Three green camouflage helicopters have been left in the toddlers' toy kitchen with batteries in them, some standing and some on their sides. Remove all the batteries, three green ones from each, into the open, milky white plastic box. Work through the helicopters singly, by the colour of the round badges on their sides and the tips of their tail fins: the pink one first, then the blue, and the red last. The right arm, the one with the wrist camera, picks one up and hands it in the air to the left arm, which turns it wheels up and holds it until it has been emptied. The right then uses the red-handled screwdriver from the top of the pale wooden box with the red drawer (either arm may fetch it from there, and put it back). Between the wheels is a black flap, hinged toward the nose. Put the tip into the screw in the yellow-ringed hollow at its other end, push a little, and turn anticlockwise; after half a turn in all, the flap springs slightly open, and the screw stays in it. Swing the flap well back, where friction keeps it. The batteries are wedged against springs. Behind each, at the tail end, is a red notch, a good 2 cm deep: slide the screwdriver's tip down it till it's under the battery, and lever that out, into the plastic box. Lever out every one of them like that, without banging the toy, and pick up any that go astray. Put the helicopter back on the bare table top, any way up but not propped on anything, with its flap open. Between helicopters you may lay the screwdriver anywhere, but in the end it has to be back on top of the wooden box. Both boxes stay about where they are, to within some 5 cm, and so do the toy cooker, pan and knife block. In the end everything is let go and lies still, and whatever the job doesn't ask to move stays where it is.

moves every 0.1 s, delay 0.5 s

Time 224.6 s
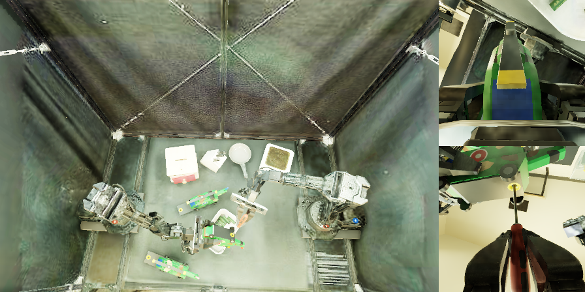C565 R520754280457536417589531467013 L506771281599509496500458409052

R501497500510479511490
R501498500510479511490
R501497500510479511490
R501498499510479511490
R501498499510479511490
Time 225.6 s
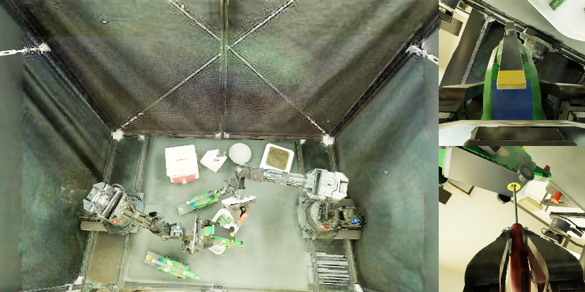C565 R523756282496551414574559531013 L506771281599509496501458409052

R501497500510479511490
R501497501510479511490
R501497501511480511490
R501497501511480511490
R500497502511480511490
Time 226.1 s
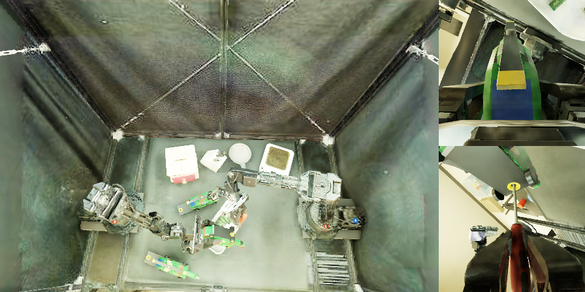C565 R524757283512562423550563559013 L506771281599509496501458409052

R499496502510480512490
R499496502510480512490
R499496502510480512490
R499495501510480512490
R498494502510481512490
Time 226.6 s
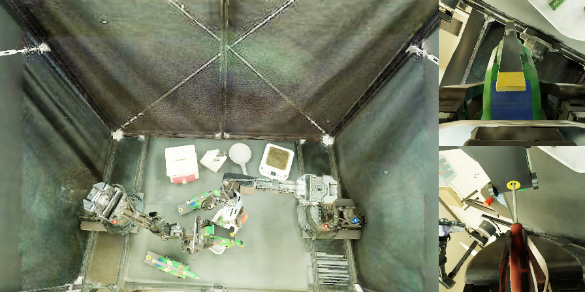C565 R525758284524575438518559578013 L506771281599509496501458409052

R498493501510481513490
R498491501510481514490
R498490501510480514490
R499490500510480514490
R499490500510481514490
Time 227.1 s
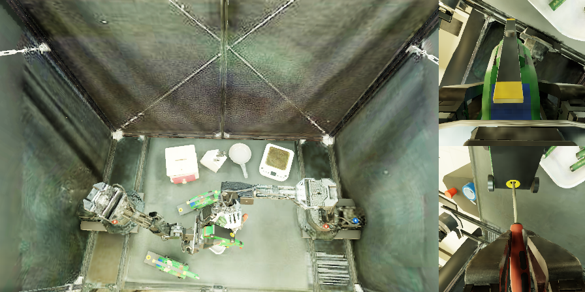C565 R525760286528585456484549586013 L506771281599509496501458409052

R499490500509481514490
R499491500509480514490
R500491499509480514490
R500491499509480514490
R500491498508480513490
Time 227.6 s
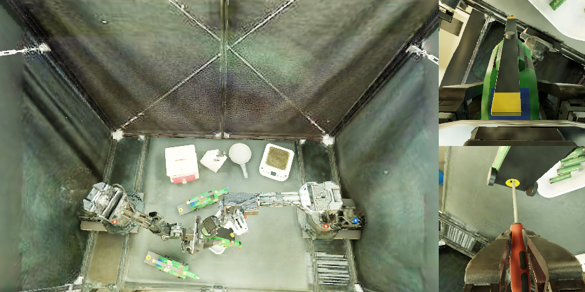C565 R523761288525594477451533581013 L506771281600509496500458409052

R500492498508480513490
R500492498509480513490
R500493497509480513490
R501493497509480513490
R501493497508480512490
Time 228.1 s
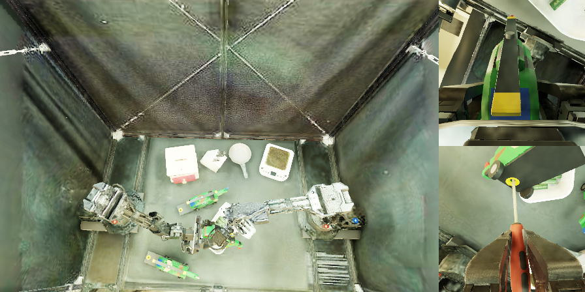C565 R521760290512599495425513565013 L506771281600509496500458409052

R501493497505486508490
R501493496502493505490
R502494496501498503490
R502494496
R502494496
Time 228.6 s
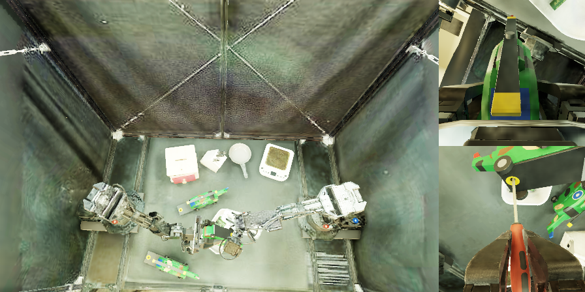C565 R519760291495599509408492539013 L506770281600509496500458409052

R501494496
R501495496
R501496497
R501498498
R500498499
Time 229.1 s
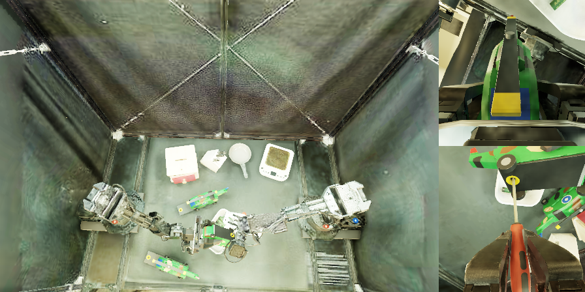C565 R519759291490599512406487531013 L506770281600509496500458409052

hold
hold
R505488507
R510476512
R511478514495505500490
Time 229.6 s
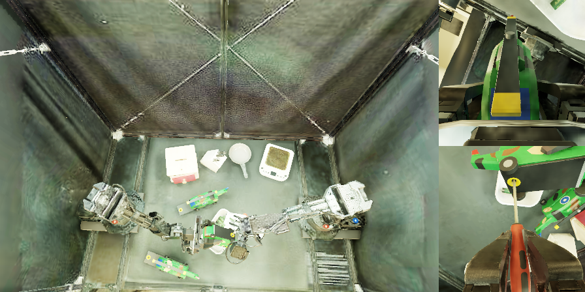C565 R519758290488599512406485531013 L506770281600509496500458409052

R510486512491510500490
R508496509488514500490
R508501506486517500490
R507505509486519499490
R506506510486519499490
R506507509486519500490
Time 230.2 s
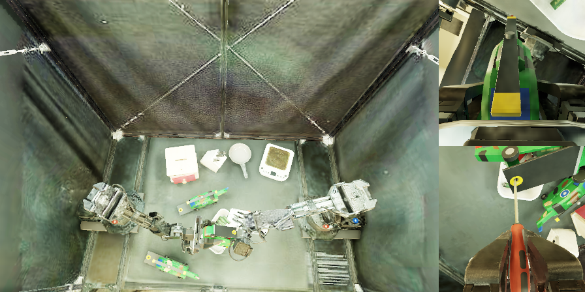C565 R522753292489599509407486534013 L506770281600509496500458409052

R506506508485519500490
R507507506485519500490
R507507506485519499490
R506507506486519500490
R506507505486519500490
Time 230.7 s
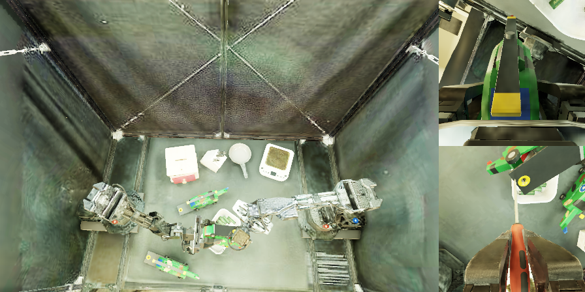C565 R528753291489599490417497556013 L506770282600509497501458409052

R506507504485519499490
R506508503485520499490
R506507503485520499490
R505507502485519500490
R505507503485519499490
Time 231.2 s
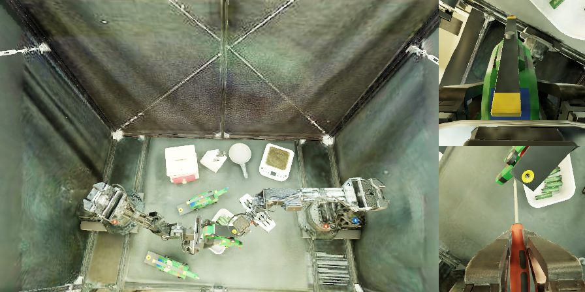C565 R532756289485595472435512575013 L506770281600509497501458409052

R505508502485519499490
R504508501486519499490
R504507500486520499490
R503507500485520499490
R503507501485519499490
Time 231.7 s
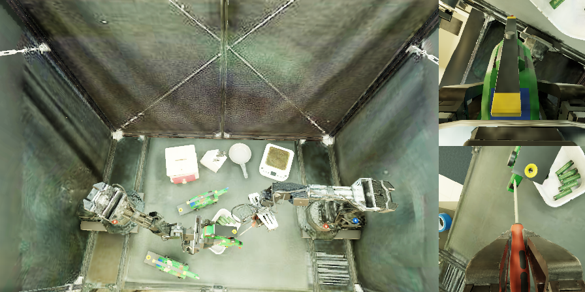C565 R536758286475586456456530585013 L506770281600509497501458409052

R502507500485519499490
R502506500485520499490
R501508499485519500490
R500510499484518501490
R499513500484515502490
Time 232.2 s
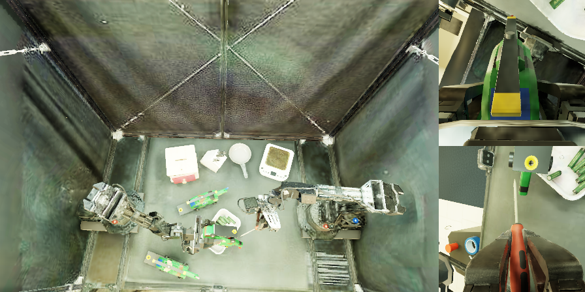C565 R540760282463576446479550584013 L506770281600509497501458409052

R497514502486513503490
R497514503488510503490
R497511505492507501490
R497510504493506501490
R496511503493507501490
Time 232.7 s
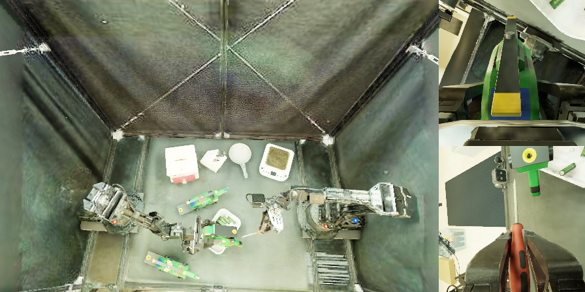C565 R541761276448562441498568573013 L506770281600509497501458409052

R496512503492507501490
R497513502492507501490
R498511503494506501490
R498510504497504499490
R498508504
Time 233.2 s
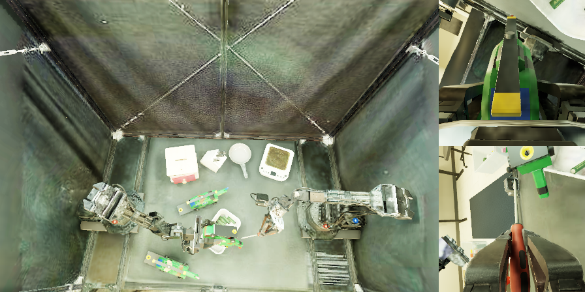C565 R541763274439549438501579561013 L506770281600509497501458409052

R498507504
R499507504
R499507504
R498506504
R499504503
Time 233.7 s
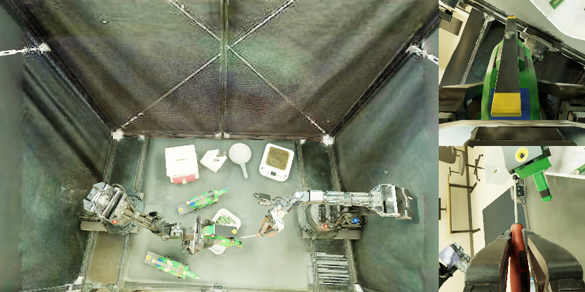C565 R540765273433541439503584554013 L506770281600509497501458409052

R499502503
R499501502
R500500501
hold
R497504499495505504490
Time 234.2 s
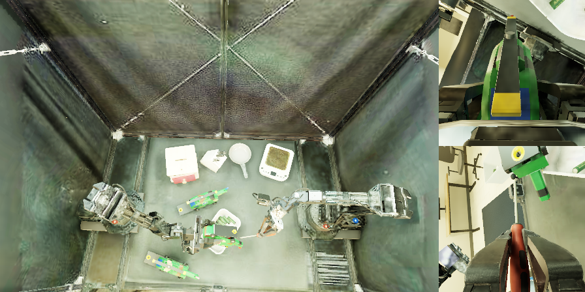C565 R540766273433542439504584554013 L506770281600509497501458409052

R495508497490510508490
R491509497489512507490
R489506495489510506490
R489500497492506502490
R489495500495503500490
R493488504
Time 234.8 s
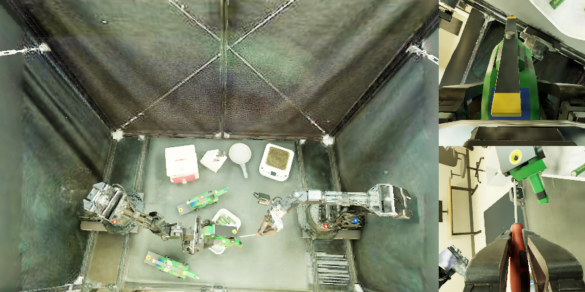C565 R539767274430538440502585552013 L506770281600509497501458409052

R494480507500499500490
R495474511501498499490
R495471513501497499490
R492465517502497500490
R488460521502498500490
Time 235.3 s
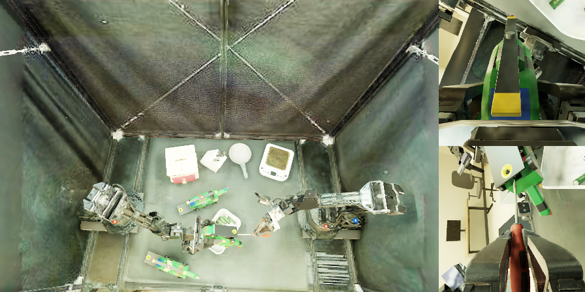C565 R535769274421529445504591542013 L506770281600509497501458409052

R483458523502498497490
R479458522502496495490
R473461520502495493490
R468463518502495492490
R464470514503495492490
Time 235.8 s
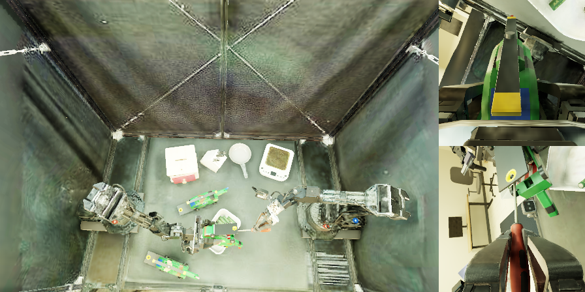C565 R533760278425532442508591540013 L506771281600509497501458409052

R462474511503495492490
R472482508502496495490
R475487504502496496490
R474489501502497496490
R472491498501496495490
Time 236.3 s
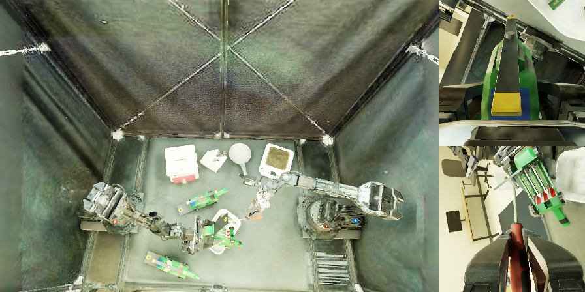C565 R524745286433540438516590541013 L506771281600509497501458409052

R472492496501496496490
R471496493501495496490
R470499492501496495490
R480496493501497498490
R491493494
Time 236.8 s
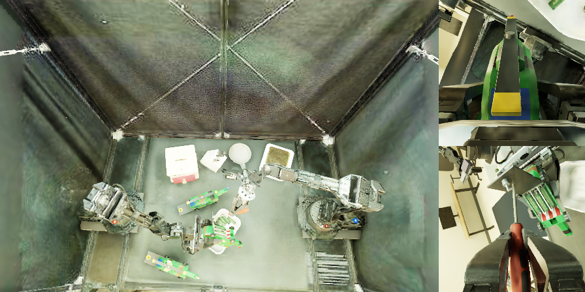C565 R511742290442549435525587543013 L506771282600509497501458409052

R508489498501500504490
R521490500501500505490
R532496498501501507490
R537502496501503508490
R531503495501503507490
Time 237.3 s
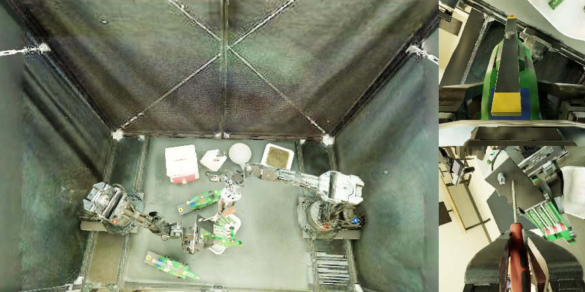C565 R501744289450554432531584544013 L506771282600509497501458409052

R529506493500503506490
R531511491500503506490
R529511491500503506490
R528511492500503506490
R525510493500503506490
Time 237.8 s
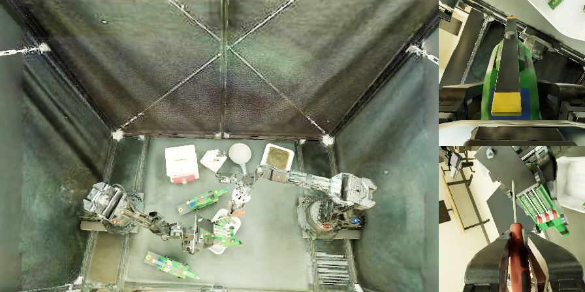C565 R511747287447552433527585545013 L506771282600509497501458409052

R521509494500503505490
R518508494500502504490
R512504496500502503490
R508504496499501500490
R505504496
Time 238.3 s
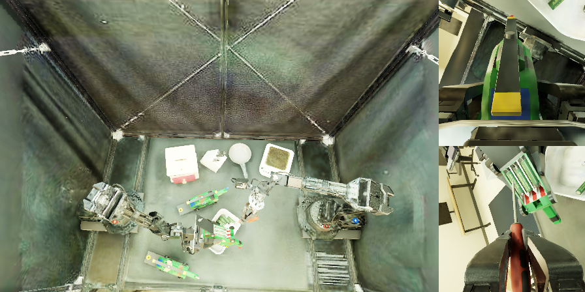C565 R524753284441548435522587544013 L506771282600509497501458409052

R504505495500499499490
R503505495501499499490
R503505495501498499490
R504506494500498498490
R504506493
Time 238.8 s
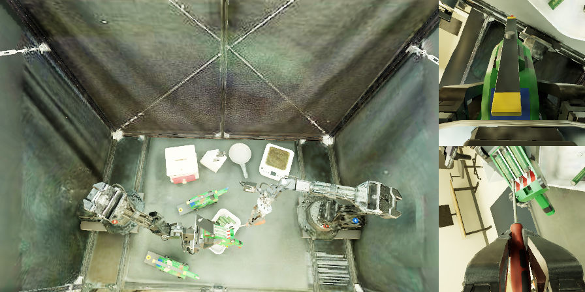C565 R530758282438546436521588543013 L506771282600509497501458409052

R503503494
R502501495
R501499497
R500499497
R500499497
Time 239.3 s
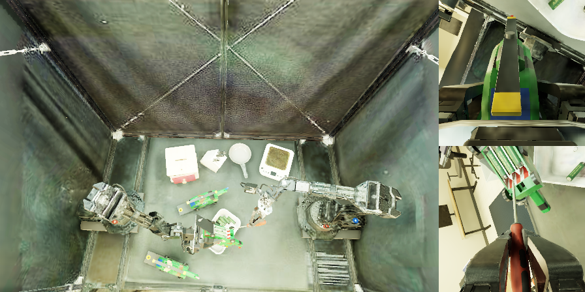C565 R531760281440547436523587543013 L506771282600509497501458409052

R500499497
R500498497
R500499498
hold
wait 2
R496503498500497499490
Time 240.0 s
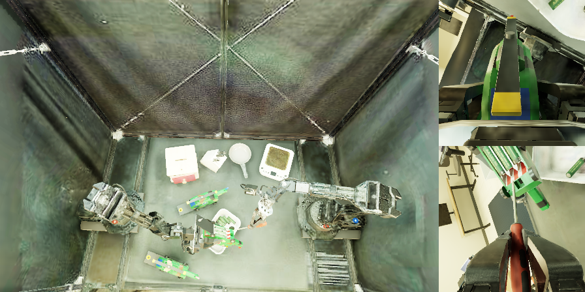C565 R532761280441548435523587543013 L506771282600509497501458409052

R492507496499495498490
R488508495499495498490
R485507496499496499490
R484505496
R483505497
R482504499500502502490 L501498506
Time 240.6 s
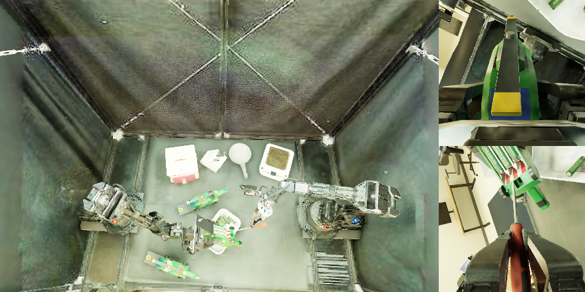C565 R532763280442548434523587543013 L506771282600509497501458409052

R481504502500503503490 L503497510499497498490
R483501505501504502490 L505494514499496497490
R486500506500504501490 L506493518499495497490
R488501506500507507490 L507491520499495497490
R490503504500510513490 L507490521498494497490
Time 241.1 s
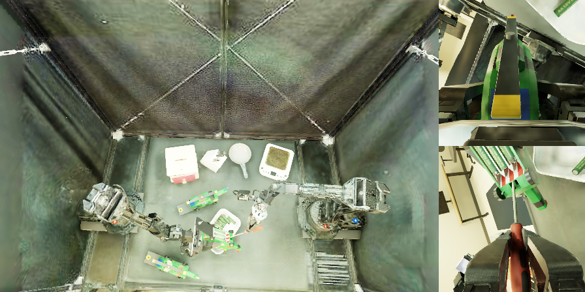C565 R529766276448548429522587544013 L505772278599511493498458409052

R493506502499512516490 L508491524498493497490
R496508499498511516490 L509491527498492497490
R498509496497510515490 L509490528498492496490
R498509496497511515490 L509491529498492497490
R501511495497510514490 L505493519498495498490
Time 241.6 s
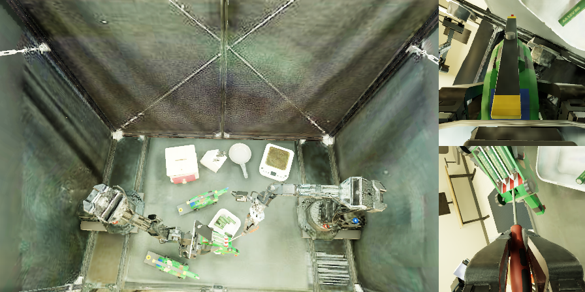C565 R526768275444545431517588544013 L504773274599512489495459409052

R502509492497508515490 L503496508499497499490
R502508492496508515490 L501498503
R502508492496508516490
R501508493497508516490
R501508494497507516490
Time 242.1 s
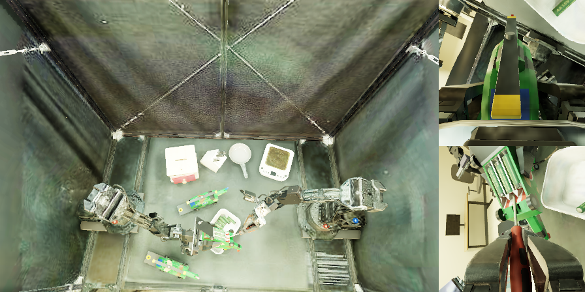C565 R522770277424529441501590543013 L505772279599510494498459409052

R502506495498504509490
R503504497498502504490
R513503497499499500490
R522504497500498498490
R532504498500497496490 L499500498
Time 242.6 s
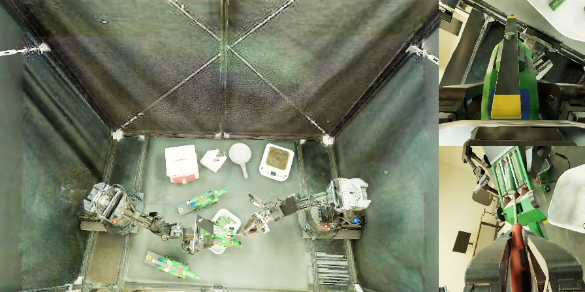C565 R520773274412504453481588543013 L506771281600509497501458409052

R537502499500497495490 L499500498
R540496503500495491490 L499501498
R541491507500493487490 L499502498
R532491509501495489490 L499502498
R518495506503496492490 L500502499478498502490
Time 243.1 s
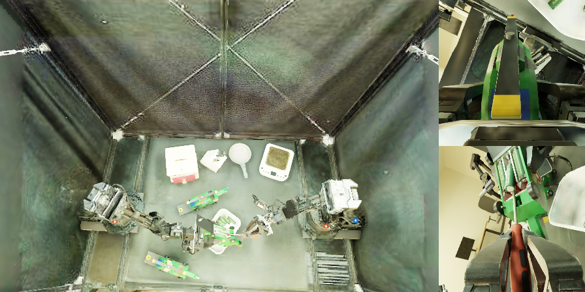C565 R524775274410499455478588542013 L506771282600509497501458409052

R509498501502496493490 L499503498456496502490
R504498501501496493490 L499501498444495502490
R499494503502497494490 L500501497441495502490
R498492503502497495490 L500501497441495502490
R498492503502497495490 L499501496441495503490
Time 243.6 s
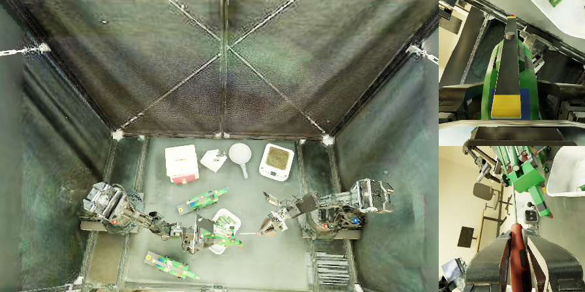C565 R539771275415511449488591540013 L506770282600508497501454411052

R497492504501497494490 L499501496442495503490
R497491504501497494490 L500500497441495502490
R497492504501497495490 L500500496441495502490
R497491503502497495490 L499501496441495502490
R496491504501497495490 L499500497464497502490
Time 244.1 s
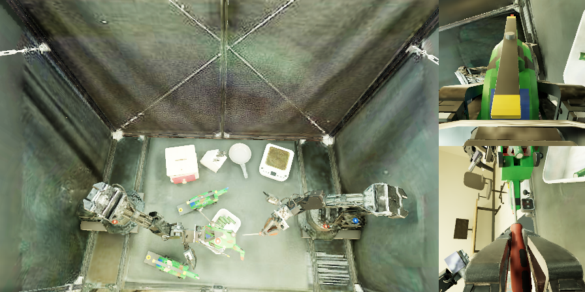C565 R542770275419520444495592540013 L506773280599510498509402481052

R496491504501497495490 L499500497486499501490
R496491504501497494490 L500501497497500501490
R496491504501497494490 L500501497
R496491504502497495490 L499501496521503500490
R496491504501497495490 L499502496543505499490
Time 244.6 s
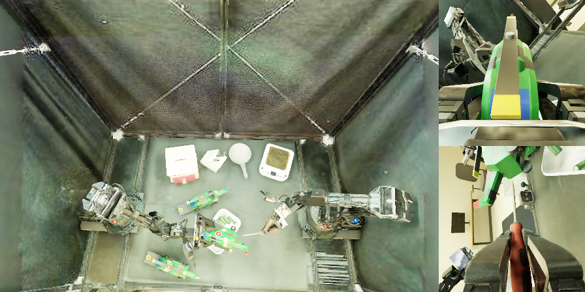C565 R543767275425528440502592540013 L506773276599511497510426567052

R496491504501496495490 L499501497556507498490
R496492504501496494490 L499502497558507498490
R496492505501497494490 L500503498558506498490
R495492505501498494490 L499504498558506499490
R495492505501498494490 L499506498558506499490
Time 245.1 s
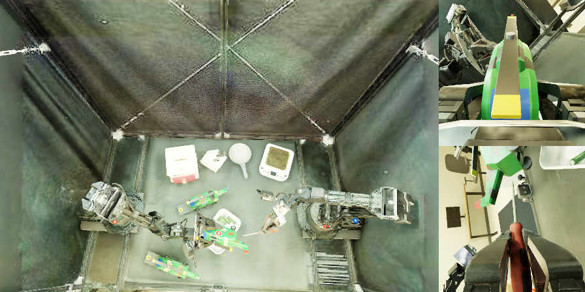C565 R543764275431535437509591541013 L506772277599511497511420559052

R495492505501497493490 L499507499558506500490
R488495503501497494490 L499507499554506500490
R483497503501498496490 L499508499546505500490
R482499502501499497490 L499508500537504500490
R487499501 L499508502522502501490
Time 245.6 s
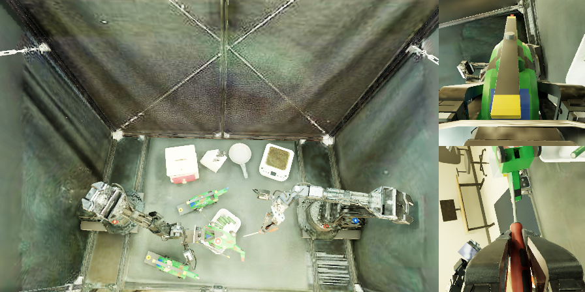C565 R543761275438541434515590542013 L506771280600508497507406468052

R489499500500499499490 L499508503510500501490
R489499500 L499508502503500502490
R488499500500499498490 L499509502
R488498501 L499509502
R488498500 L499509502
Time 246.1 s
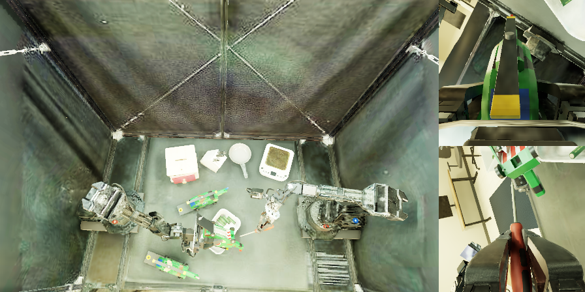C565 R539760276443546432521588543013 L506768281600507496500452412052

R489498501500500499490 L498508501
R491498500 L498506501
R494498501 L498504501
R496498501 L499503501
R497497501
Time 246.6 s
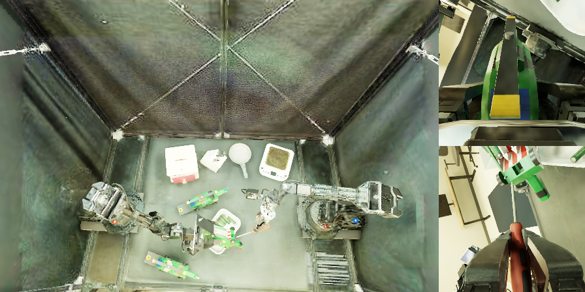C565 R535761276445548431522588543013 L506769281600507496499457410052

R497497501
R497497501
R497498501
R498499501
hold
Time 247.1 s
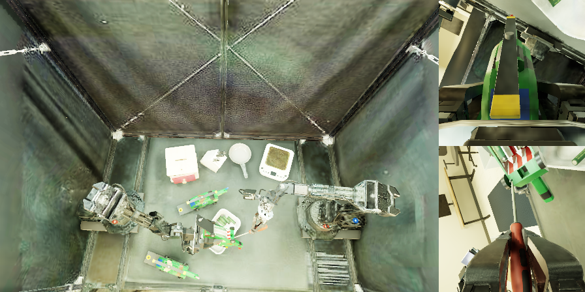C565 R534761276446548431523587543013 L506770281600509496500457410052

hold
hold
R495502499500502500490
R490504497500504500490
R488506495500504500490
R487506494
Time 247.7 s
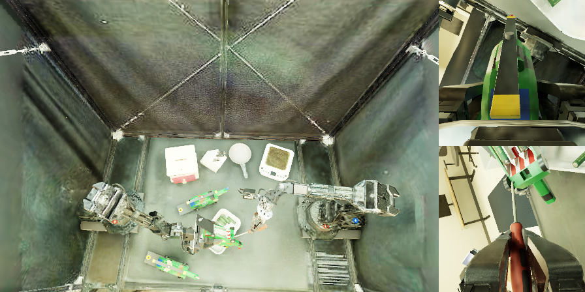C565 R533761276446548431523587543013 L506770281600509496500457410052

R487507495
R487506496500501502490
R488505496
R489505496
R493503498
R497501499
